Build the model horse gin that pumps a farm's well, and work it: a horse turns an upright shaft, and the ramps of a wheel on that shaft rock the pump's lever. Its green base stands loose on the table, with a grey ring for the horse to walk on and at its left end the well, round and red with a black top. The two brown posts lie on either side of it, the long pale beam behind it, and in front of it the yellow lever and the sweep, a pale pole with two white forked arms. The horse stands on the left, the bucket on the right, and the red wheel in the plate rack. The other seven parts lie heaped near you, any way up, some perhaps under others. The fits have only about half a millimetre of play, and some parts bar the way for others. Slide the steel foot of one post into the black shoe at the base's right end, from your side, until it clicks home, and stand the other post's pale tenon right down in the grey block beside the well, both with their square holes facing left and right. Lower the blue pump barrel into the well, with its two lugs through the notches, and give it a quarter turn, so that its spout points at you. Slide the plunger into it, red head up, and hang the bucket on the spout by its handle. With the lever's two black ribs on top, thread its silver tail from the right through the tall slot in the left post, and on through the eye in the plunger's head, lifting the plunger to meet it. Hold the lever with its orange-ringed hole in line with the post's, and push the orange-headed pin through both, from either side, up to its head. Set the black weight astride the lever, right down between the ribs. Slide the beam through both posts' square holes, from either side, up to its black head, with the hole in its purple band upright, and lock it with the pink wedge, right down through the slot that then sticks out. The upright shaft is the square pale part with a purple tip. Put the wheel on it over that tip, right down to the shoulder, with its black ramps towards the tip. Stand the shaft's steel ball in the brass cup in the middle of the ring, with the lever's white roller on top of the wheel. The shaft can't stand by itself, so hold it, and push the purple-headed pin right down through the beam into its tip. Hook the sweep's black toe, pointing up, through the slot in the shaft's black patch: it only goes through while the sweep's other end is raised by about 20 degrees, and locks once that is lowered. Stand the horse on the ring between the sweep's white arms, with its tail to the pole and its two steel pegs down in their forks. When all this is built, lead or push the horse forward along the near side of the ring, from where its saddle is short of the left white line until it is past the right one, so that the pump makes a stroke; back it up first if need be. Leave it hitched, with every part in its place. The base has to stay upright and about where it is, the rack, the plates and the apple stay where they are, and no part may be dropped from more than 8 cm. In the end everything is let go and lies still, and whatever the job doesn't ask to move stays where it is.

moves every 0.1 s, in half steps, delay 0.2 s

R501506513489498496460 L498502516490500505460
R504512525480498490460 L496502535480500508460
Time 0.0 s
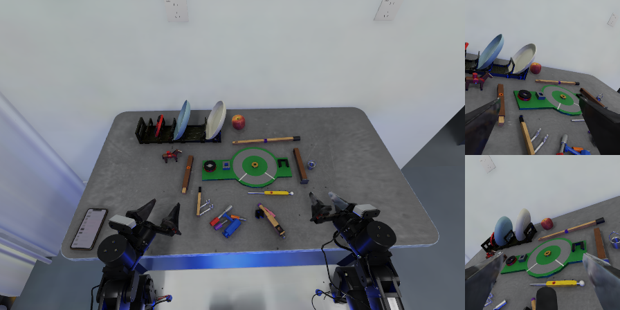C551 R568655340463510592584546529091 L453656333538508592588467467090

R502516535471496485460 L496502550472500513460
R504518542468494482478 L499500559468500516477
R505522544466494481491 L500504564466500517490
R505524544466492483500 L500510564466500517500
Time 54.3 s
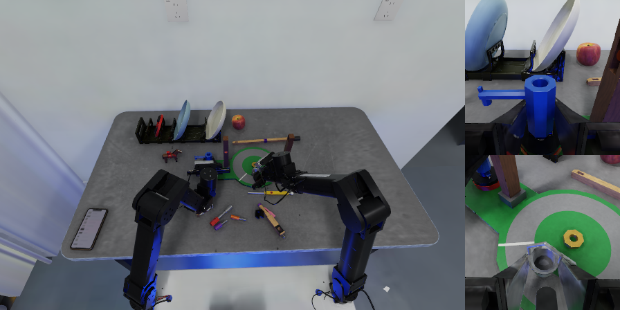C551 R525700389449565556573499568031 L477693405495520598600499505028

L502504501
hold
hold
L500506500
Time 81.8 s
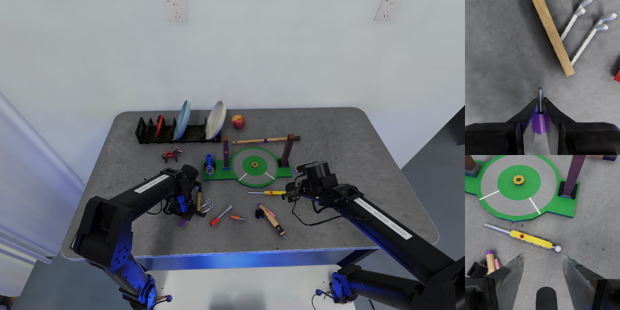C551 R557677358482578560596500529042 L459704341499600498591500459006

L492512504502496501494
L494508504
L497502503
hold
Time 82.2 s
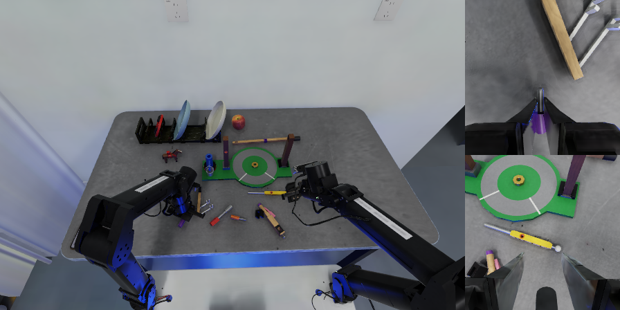C551 R557677358482578560596500529042 L457707341499600498592500461007

hold
hold
L499504502502496501494
L500510500
L500508500
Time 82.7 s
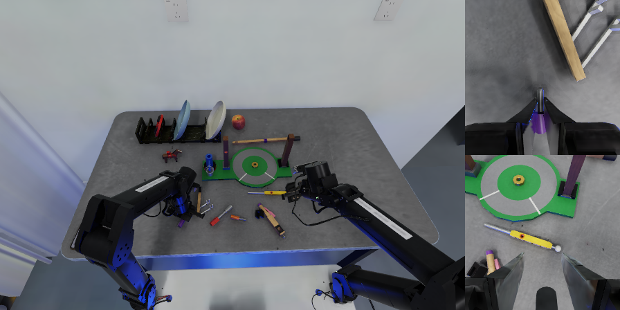C551 R557677358482578560596500529042 L457707341499600498592501462007

L499504502
hold
hold
hold
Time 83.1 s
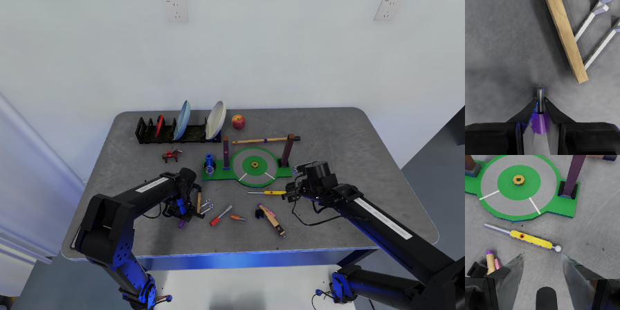C551 R557677358482578560596500529042 L457708341499600499593501463007

R499504502494508504500 L500500500500500500514
R501508503488516508500 L500500500500500500512
R502510505483526513500 L503472497501500503509
R502510507481532516500 L508444495503502503500
R502512507479534518500 L530444483514512507500
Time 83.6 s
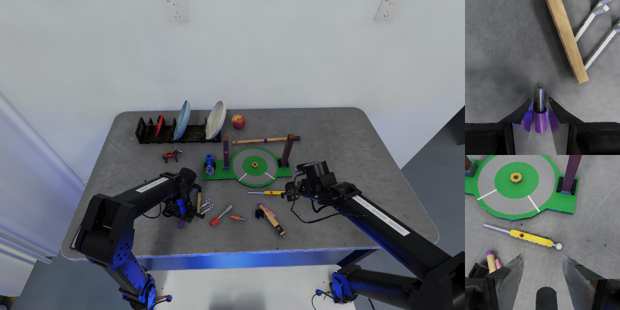C551 R557679358484581556598505521042 L457707342498600499593502463017

R502514505478534520500 L545464472523520513500
R502514505478534520500 L553478466528524517500
R502514505479536518500 L551480472532522518500
R502512505479536518500 L552480474532522516500
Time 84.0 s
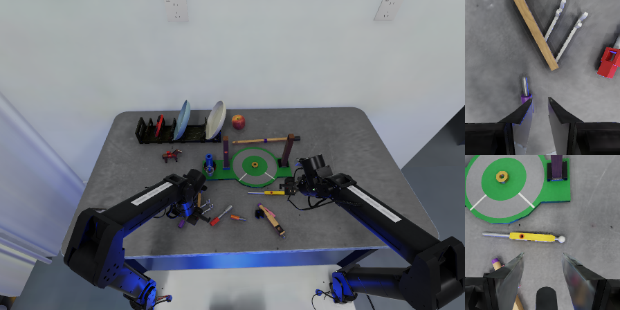C551 R557681360485587548598518499042 L465698337492599513587513452017

R502514505479534518500 L552480474532520516500
R502514505477534517500 L552480474534520517500
R502514505477534515500 L552480474534520517500
R502514505477534515500 L551480476535520515500
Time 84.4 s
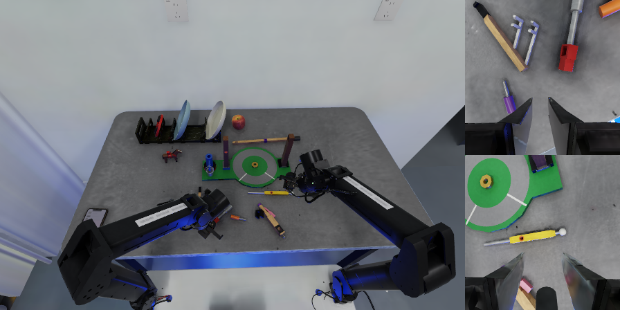C551 R557683361484591539593526476042 L476695331485593534575533443017

R503514503477534517500 L551478476534520517500
R503514503477534517500 L534504500527516512500
R503514503477534515500 L516528525521510508500
R502510501486522510500 L506524525511504504500
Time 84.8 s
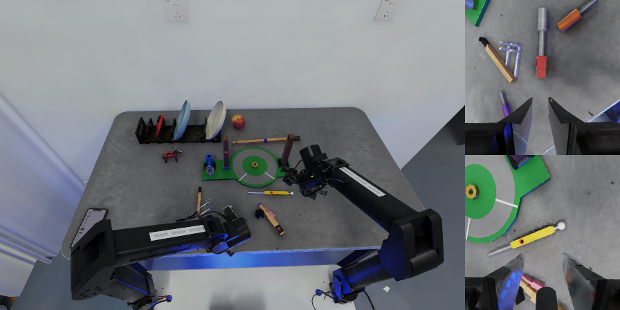C551 R557686363482594530583531454042 L486694326483583554562551440017

R502510501486524510500 L505506515506502500500
R502512505483528513500 L502496505
R504516506477532515500 L501496503
R503514503477534517500 L499496504
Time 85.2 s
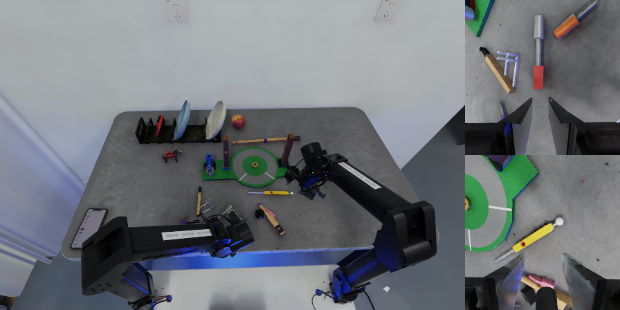C551 R557688364478595524572532438042 L486697329483580557560554442017

R501514503477534517500 L499496504
R501514503475534514500
R501516503475534514500
R504516501475534514500
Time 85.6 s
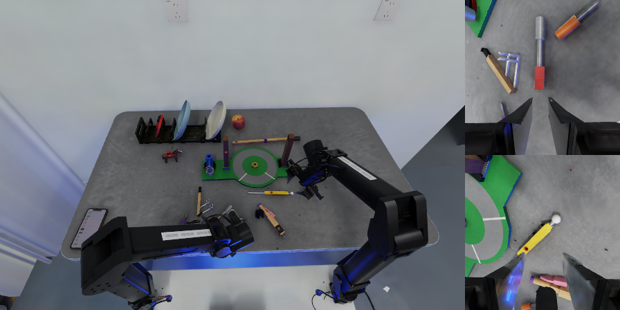C551 R558690365472595516554529421042 L486697329482580558560555442017

R503516503475534516500
R501514503475534516500
R501514503475534516500
R501514503475534514500
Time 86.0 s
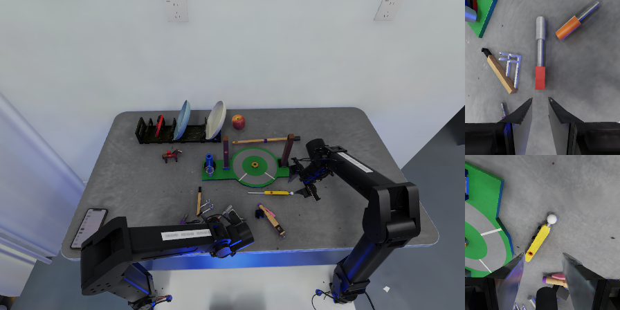C551 R558692367464593510533522408042 L486697329483580558560555442017

R501516503475534514500
R501516503475534516500
R502514501475532514500
R502512501478530513500
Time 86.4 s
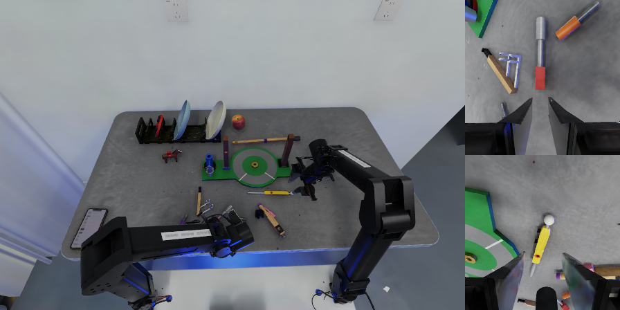C551 R558695369456590506512512401042 L486697329483580558560555442017

R500508500486518508500
R499506497492508504500
R500506496
R500506496
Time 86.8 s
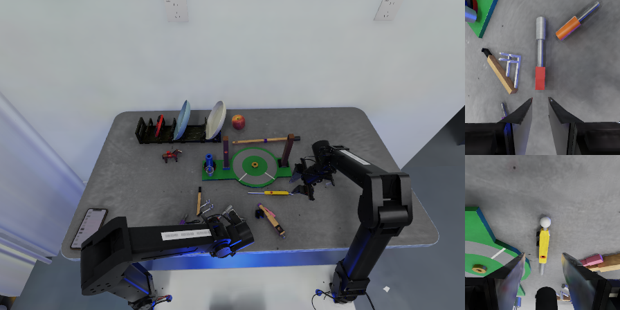C551 R558696369451587505499505400042 L486697329483580558560555442017

R502506494
R502506494
R501504496
R501502496
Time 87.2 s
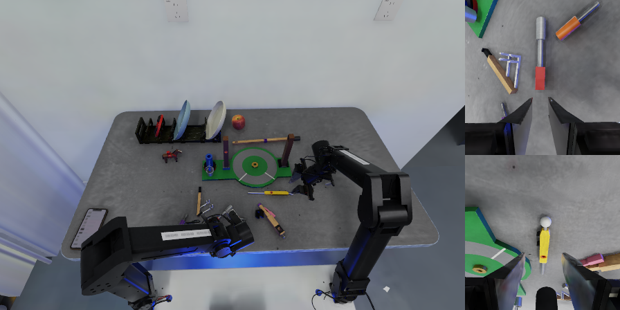C551 R558696369451587504499504400042 L486697329483580558560555442017

hold
hold
hold
hold
L498516512501502503500
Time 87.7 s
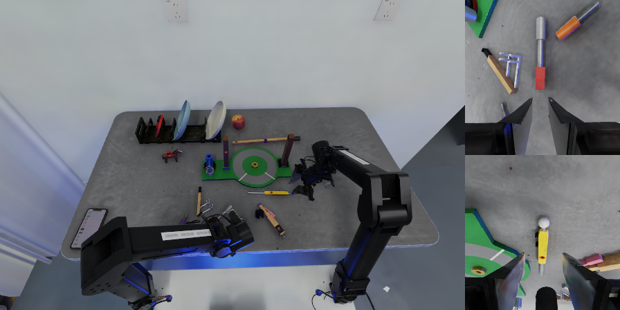C551 R558696369451587503499503400042 L486697329483580558560555442017

L494528521502504507500
R500500500 L495524519502504505500
L496520516502504505500
L496520516
L496520516
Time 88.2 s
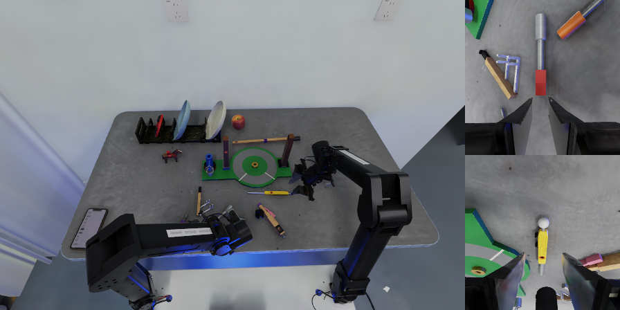C551 R558696369451587503498503400042 L485701333481578559557558442017

L497516514501502503500
L499512508
L498510506
L497512508
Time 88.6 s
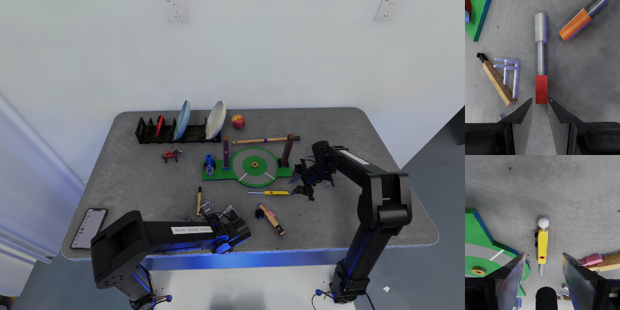C551 R558696369451587503498503400042 L484704335480578560555559442017

L497514509
L497512508
L500508504
L500504500
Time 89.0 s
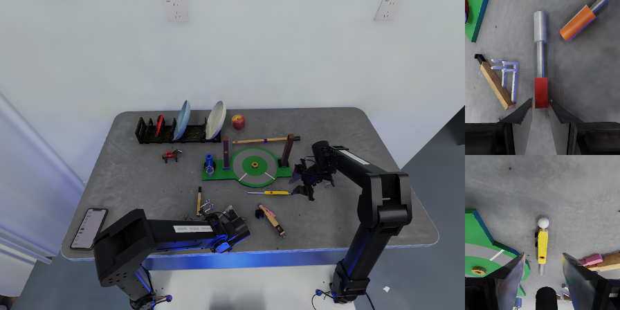C551 R558696369451587503498503400042 L484706337480577560555560442017

hold
hold
hold
L501502498500500500482
L501502498500500500482
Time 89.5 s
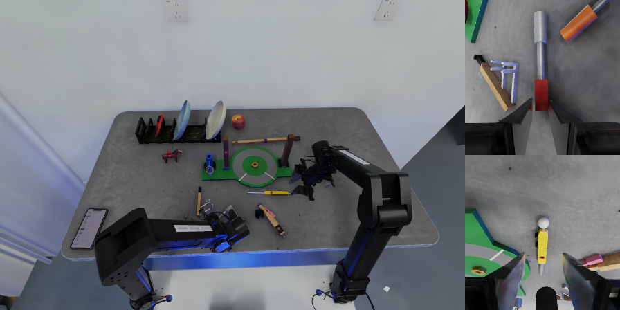C551 R558696369451587503498503400042 L484706337480577560555560442017

L500502500498500499487
L500502500500500500487
L501502498500500500487
L500474500
L499448504499502502490
L497440520501510513490
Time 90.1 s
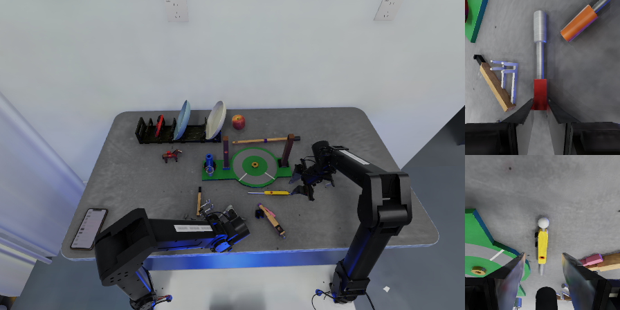C551 R558696369451587503498503400042 L483706337480577560555560441014

L495450532501520526490
L491460541502526535490
L492462546503528537490
L493464547503528537490
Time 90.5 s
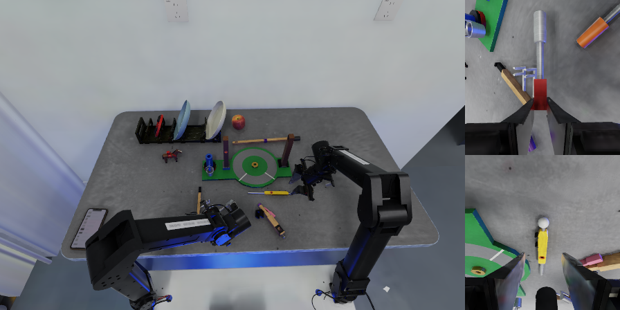C551 R558696369451587503498503400042 L483696342477575562542565437014

L493462547503528537490
L495462547502528535490
L497462548502528535490
L499462549504528536490
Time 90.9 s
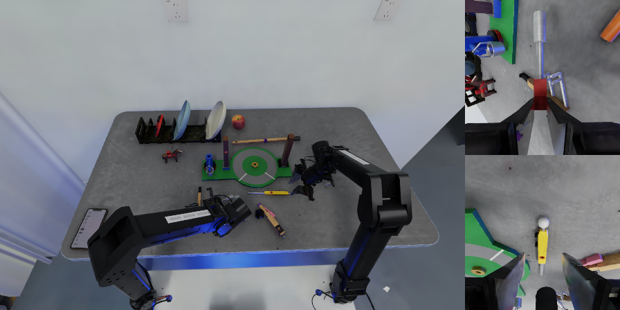C551 R558696369451587503498503400042 L482690350472569567515572432014

L497462548504528536490
L496462550504526536490
L498460551504526536490
L499460549505528534490
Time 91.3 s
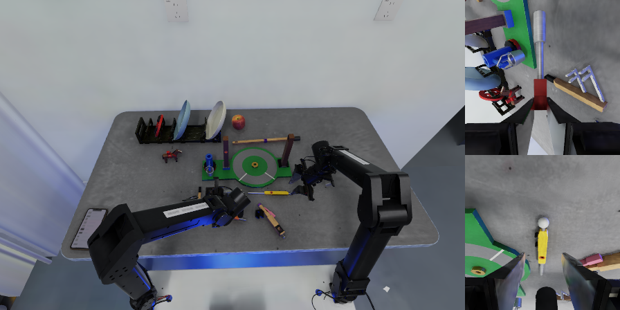C551 R558696369451587503498503400042 L481685358470562572487572432014

L499460549503528533490
L499460549504528536490
L499460549504528536490
L499460549504528536490
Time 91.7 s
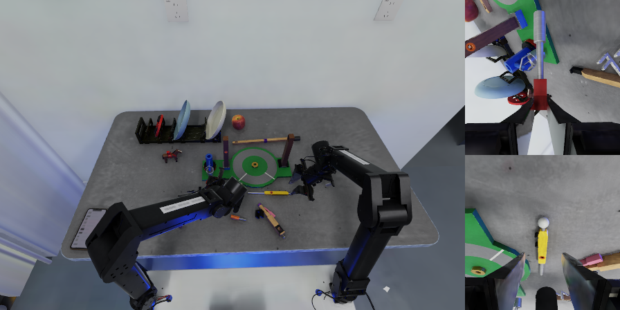C551 R558696369451587503498503400042 L480679367471556578461567437014

L499460549502528535490
L502460548503528533490
L503460548503528533490
L505458549503530533490
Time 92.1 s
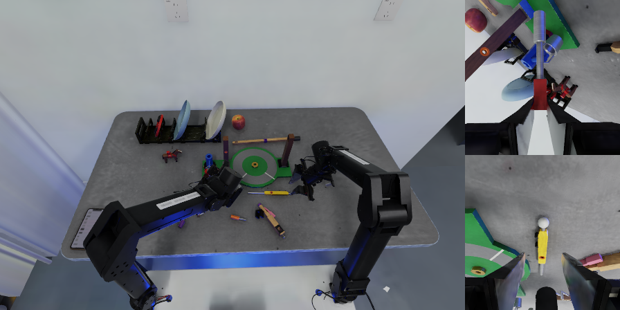C551 R558696369451587503498503400042 L478673375472549583437556446014

L505458549503530533490
L503460548502530535490
L503462548502528535490
L503462548502528535490
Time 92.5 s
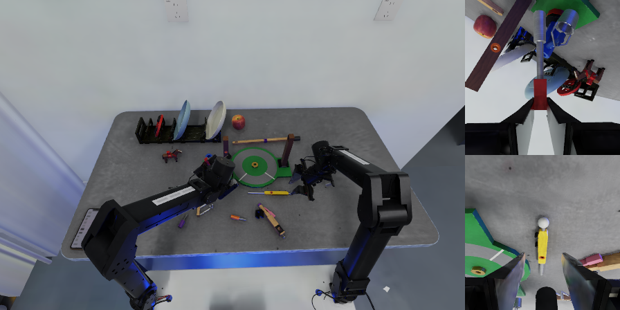C551 R558696369451587503498503400042 L478667384478543588419542459014

L503462548504530536490
L504460546504530536490
L504460546503530533490
L504472529502520522490
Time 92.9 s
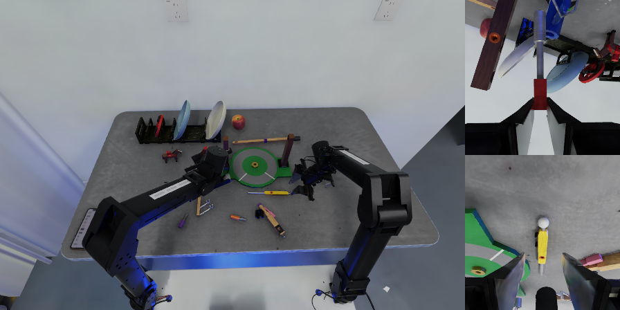C551 R558696369451587503498503400042 L477661392484538591406523474014

L505478527503518520490
L504480529502518522490
L503476531503518520490
L503488520503512514490
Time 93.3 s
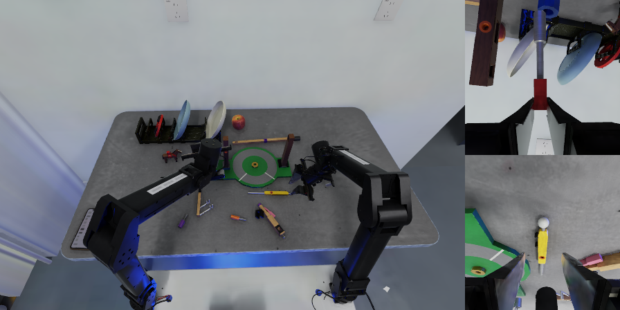C551 R558696369451587503498503400042 L477658398490536593401509486014

L504502512501508509490
L505510508500506504490
L504512506500506504490
L502512507502504505490
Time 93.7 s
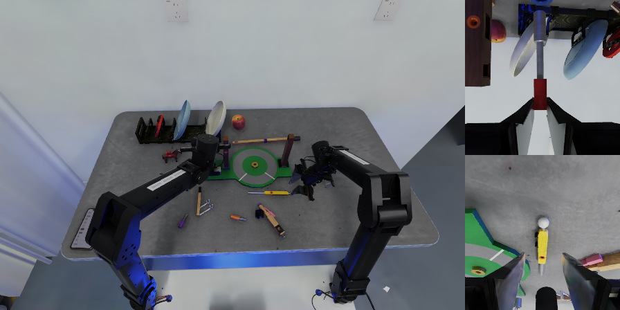C551 R558696369451587503498503400042 L477658401493535593400503491014

L502510507503504503490
L502508507
L502502505
L503498503
